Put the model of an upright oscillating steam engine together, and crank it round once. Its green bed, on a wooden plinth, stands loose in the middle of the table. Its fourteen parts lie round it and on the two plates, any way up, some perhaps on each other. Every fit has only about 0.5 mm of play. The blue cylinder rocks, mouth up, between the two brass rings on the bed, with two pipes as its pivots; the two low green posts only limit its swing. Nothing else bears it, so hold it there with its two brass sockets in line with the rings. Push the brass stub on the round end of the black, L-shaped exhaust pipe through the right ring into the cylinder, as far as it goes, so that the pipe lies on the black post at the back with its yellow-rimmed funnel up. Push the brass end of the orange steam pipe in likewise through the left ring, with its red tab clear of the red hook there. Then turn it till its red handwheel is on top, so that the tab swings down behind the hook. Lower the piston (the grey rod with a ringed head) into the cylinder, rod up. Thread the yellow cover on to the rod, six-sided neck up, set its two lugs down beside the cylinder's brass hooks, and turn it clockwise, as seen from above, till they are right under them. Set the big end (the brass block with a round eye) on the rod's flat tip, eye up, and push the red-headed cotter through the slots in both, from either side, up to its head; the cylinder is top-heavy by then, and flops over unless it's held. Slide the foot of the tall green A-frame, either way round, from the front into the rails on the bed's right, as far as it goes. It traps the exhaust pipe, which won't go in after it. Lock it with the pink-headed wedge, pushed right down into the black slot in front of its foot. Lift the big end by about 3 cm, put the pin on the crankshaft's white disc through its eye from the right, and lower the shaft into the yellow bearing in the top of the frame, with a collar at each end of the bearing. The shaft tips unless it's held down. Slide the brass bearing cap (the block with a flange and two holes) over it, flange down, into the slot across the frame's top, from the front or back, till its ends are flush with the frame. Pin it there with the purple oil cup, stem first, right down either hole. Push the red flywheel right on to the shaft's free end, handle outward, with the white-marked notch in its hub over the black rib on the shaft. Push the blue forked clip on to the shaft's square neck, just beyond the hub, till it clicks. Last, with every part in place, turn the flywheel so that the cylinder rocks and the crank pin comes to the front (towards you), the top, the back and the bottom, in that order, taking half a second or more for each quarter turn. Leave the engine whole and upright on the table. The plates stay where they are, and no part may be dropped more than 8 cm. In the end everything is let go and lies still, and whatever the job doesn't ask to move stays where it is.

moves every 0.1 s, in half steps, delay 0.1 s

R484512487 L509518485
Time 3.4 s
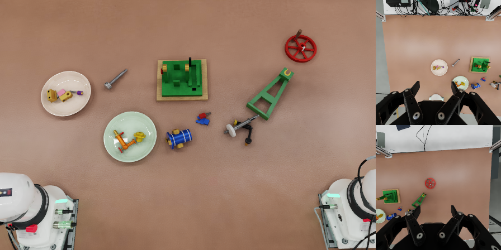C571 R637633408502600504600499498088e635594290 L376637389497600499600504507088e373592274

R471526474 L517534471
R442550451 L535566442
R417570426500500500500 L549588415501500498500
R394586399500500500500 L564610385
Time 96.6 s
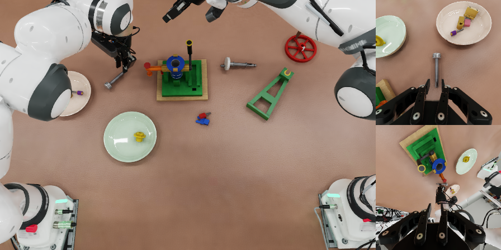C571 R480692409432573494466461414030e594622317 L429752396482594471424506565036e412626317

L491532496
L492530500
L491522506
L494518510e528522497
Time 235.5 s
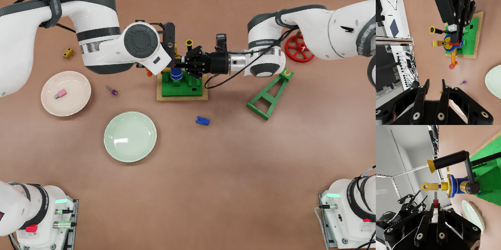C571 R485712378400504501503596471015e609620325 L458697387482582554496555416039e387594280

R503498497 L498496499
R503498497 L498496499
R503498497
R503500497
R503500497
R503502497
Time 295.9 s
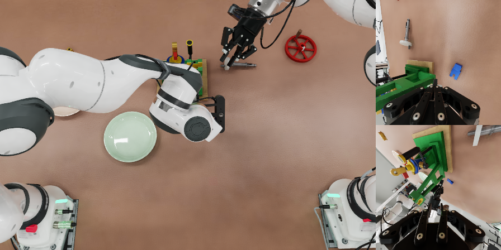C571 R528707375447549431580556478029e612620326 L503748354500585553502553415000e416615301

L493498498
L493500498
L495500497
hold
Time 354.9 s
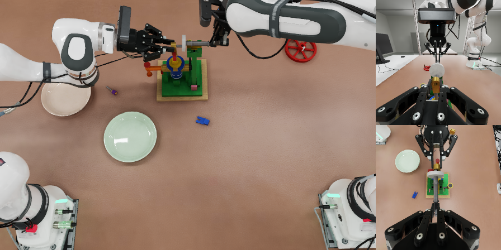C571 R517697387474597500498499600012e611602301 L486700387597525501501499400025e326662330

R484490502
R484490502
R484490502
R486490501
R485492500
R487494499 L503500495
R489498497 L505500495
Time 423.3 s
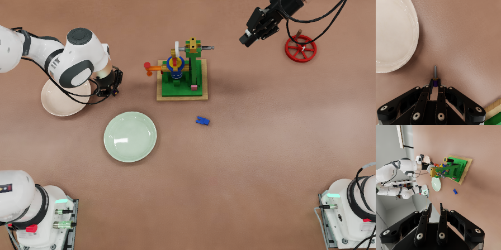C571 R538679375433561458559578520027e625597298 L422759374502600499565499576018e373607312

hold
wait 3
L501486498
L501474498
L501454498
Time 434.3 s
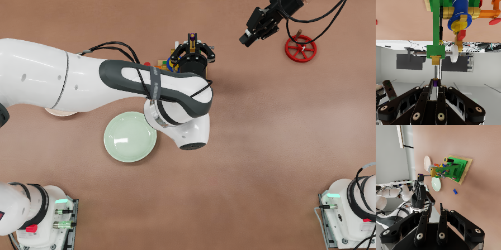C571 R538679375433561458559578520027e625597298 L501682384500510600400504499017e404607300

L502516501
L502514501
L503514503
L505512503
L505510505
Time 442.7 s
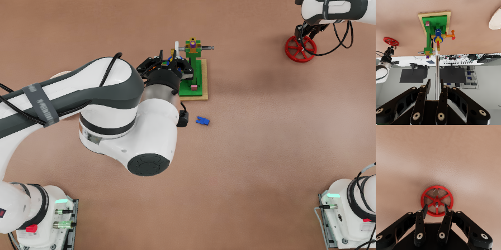C571 R615745425500600500594500534052e625615324 L485658353503544590400499504031e380594245

R502498491 L503502503
R499498494 L503502503
L503502503
L503502503
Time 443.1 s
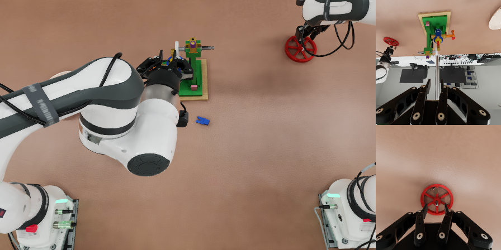C571 R615745423500600500594500534052e625614324 L485658353503544590400499504031e380594245

L503502503
L504502501
L504502501
L504502501
L504502501
L504502501
L504502501
L504502501
R501518504 L504502501
R503534503500502498500 L504502501
R503548503 L504502501
R503558503 L504502501
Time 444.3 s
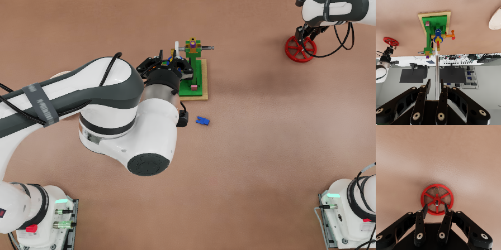C571 R615746423500600500594500534052e625614324 L485658353503544590400499504031e380594245

R501558506 L502502501
R501554506
R500542506
R500532508
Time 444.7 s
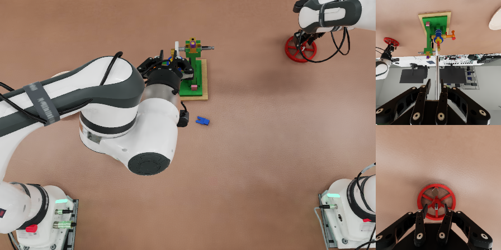C571 R615753423501600500594499534052e624617327 L486659353503544590400499504031e380593245

R498520509
R499512511
R499508511
R499506511
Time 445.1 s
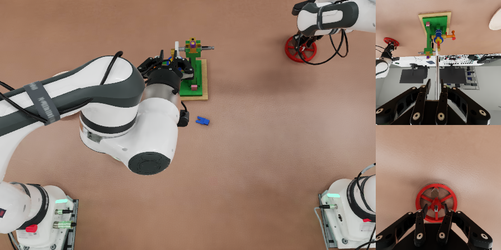C571 R615756422501600500594499534052e624618328 L486659353503544590400499504031e380593245

R499506511
R499506511
R499506511
R499506511
R498506509
R499504504
hold
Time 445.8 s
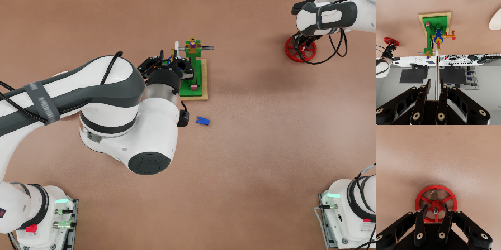C571 R615757424501600500594499534052e624619329 L486659353503544590400499504031e380593245

hold
hold
R500496498
R500496498
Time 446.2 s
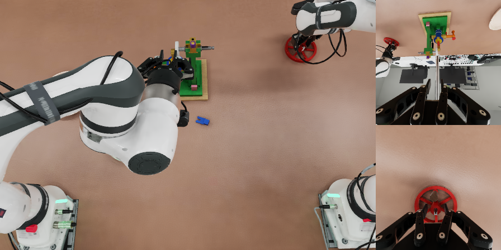C571 R615757424501600500594499533052e623620329 L486659353503544590400499504031e380593245

R499498496
R499498496
R499498496
R501498496
R501498496500500500460
R501498496500500500460
R501498496500500500460
R501498496500500500466
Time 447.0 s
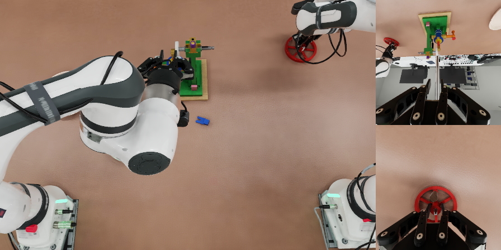C571 R615757424501600500594499533032e624620329 L486659353503544590400499504031e380593245

R501498496500500500472
R501498496500500500472
R501498496500500500472
R501498496
R501498496
R501498496
R501498496
R501498496
R501498496
hold
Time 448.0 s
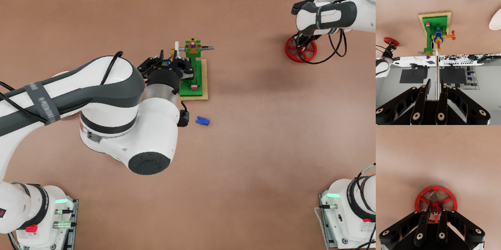C571 R615757424501600500594499533029e624620329 L486659353503544590400499504031e380593245

hold
hold
hold
R499498504
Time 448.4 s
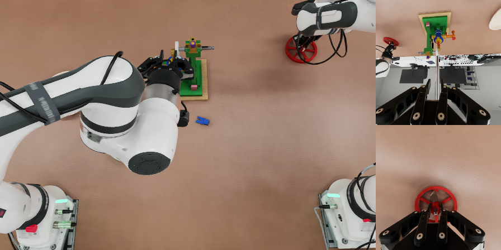C571 R615757423501600500594499533029e624619329 L486659353503544590400499504031e380593245

R499498504
R499486504
R499474504
R499454504
R500440500
R501438498
R503442495
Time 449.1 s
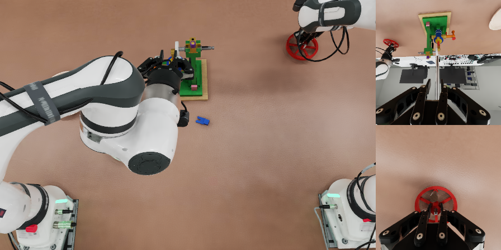C571 R615751424501600501594499533029e624617327 L486659353503544590400499504031e380593245

R505462495
R505482495
R507496496
R508504498
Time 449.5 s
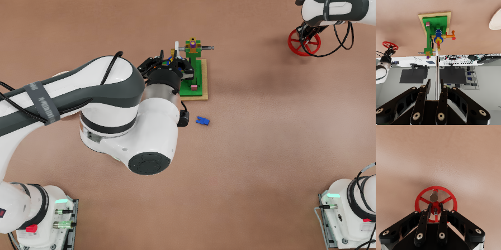C571 R614745424500600501594500533029e625614324 L486659353503544590400499504031e380593245

R506504499
R506502500
R505502503
R505502503
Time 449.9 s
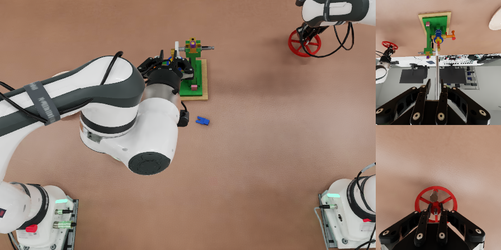C571 R615745423500600501594500533029e625614324 L486659353503544590400499504031e380593245

R503500503
R501500504
R501500504
R501500504
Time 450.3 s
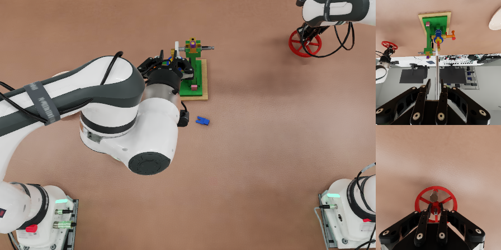C571 R615745423500600500594500533029e625614324 L486659353503544590400499504031e380593245

R501500504
R501500504
R499500504
R499500504
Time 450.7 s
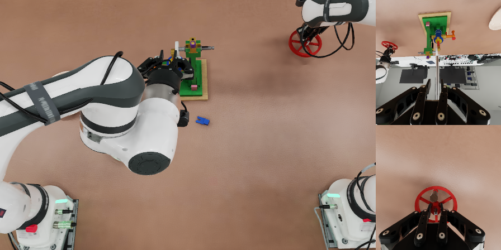C571 R615745423501600500594499533029e625614324 L486659353503544590400499504031e380593245

R487494497491508506490
R473488490484516510490
R448474480470530520490
R423464474460542531490
R403456469452554539490
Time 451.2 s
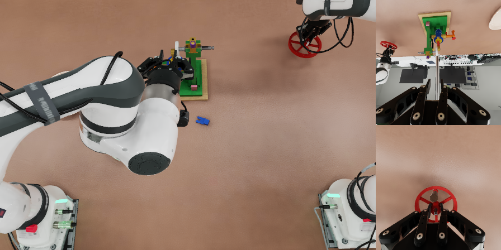C571 R612742419498599490597505524029e625614324 L486658353503544590400499504031e380593245

R395452467447560542490
R390452466443564545490
R388450466441566546490
R386450467442566548490
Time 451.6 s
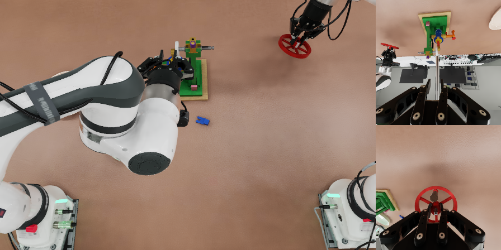C571 R598733411474591467597524489029e626617327 L486658353503544590400499504031e380593245

R386446467440566548490
R383442463440566548490
R382438464440566546490
R379436461440568546490
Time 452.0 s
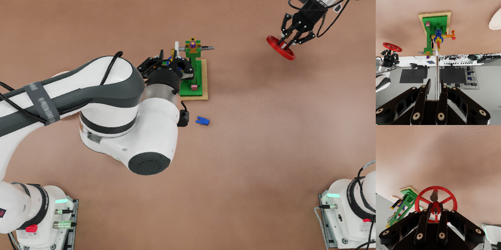C571 R582725404444570455580532449029e630619330 L486658353503544590400499504031e380593245

R377434455440568546490
R375432447440570546490 L502508518496492493500
R376428441439570544490 L505514536492484485500
R371424438439572542490 L514528573482470471500
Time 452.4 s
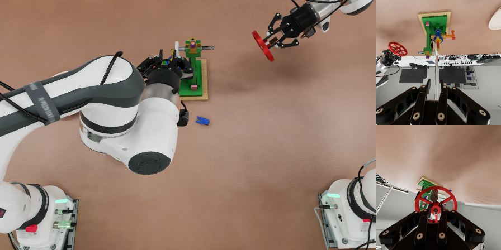C571 R563717399417540460551525418029e632619329 L485658354502544590400500502031e381593246

R367426439438572539490 L528544602473458459500
R370436444442568531490 L545566635462448446500
R375448447447562526490 L557586659453440438500
R401466461463546516490 L561596660449440437500
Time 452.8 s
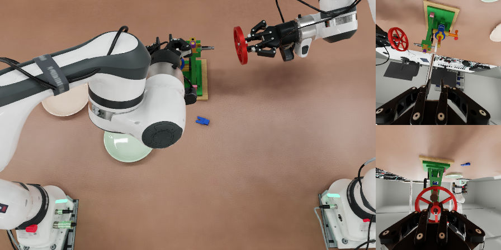C571 R540707392402510481519503402029e630614324 L483659367493548587403518482031e385593257

R423482474477532506490 L562600654450444440500
R444492491488522501490 L557590620457454451500
R456496505493516498490 L547576589463462460500
R476498510495514497490 L537556546475474473500
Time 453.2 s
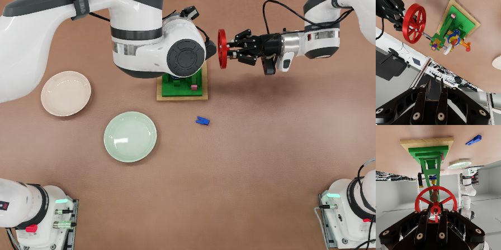C571 R526704386400502492508492401029e626611320 L488668389487565575418536455031e391596284

R490500511498512499490 L529536517483484484500
R500498515498512499490 L523526500487490489500
R502498516498512499490 L517522494490492492500
R502498516498512499490 L513524495490492494500
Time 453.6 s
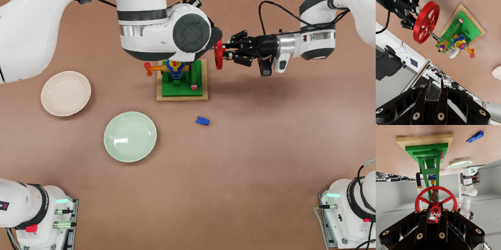C571 R524704385400502492507491401029e625611320 L490670393488570570424539448031e393600293

R502498516498512499490 L509526496490492494500
R502498510500510498490 L510526499491494496500
R503498503500506498490 L509522504493496496500
R505496497 L508516506
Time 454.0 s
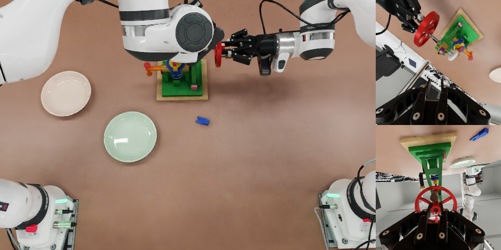C571 R523704388400503497503490401029e625610320 L491672392487572568426539445031e394600293

R507496494 L506510507
R507498494 L503502503
R503500497 L502496500
L499494496
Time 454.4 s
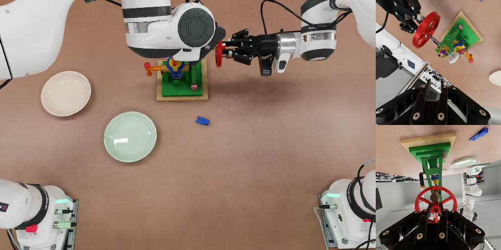C571 R524704387400503498502490401029e626610319 L492674393488574566427539443031e395601296

L497494497
L495494497
L494496500
L494496500
L494494500
L494494500
L494494500
L494496500
R499502502504500501490 L496496499
R497502503 L496496499
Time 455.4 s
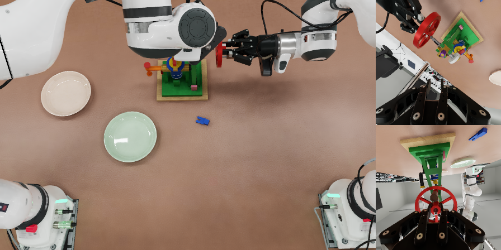C571 R524704387400503498502490401029e626609319 L492674393488574566427539444031e395601296

R497502503507500502490 L496498499
R496502501 L496500499
R496504501505498503490 L496502499
R494504501504498501490 L496504499
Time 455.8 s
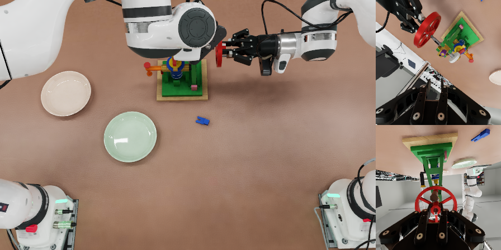C571 R524703387400503498502493400029e626609319 L492673393488573567427539444031e395601295

R494504501505498503490 L498504499
R494504501505498503490
R494504501505498503490
R492504502505498503490
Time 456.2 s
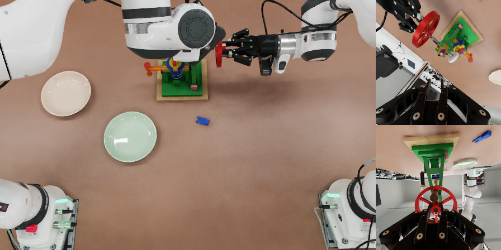C571 R524704387400503498502495400029e626609319 L492674393487573567427538444031e394601295

R493502504505498503490
R493498504505498503490
R495496503505498503490
R496496501
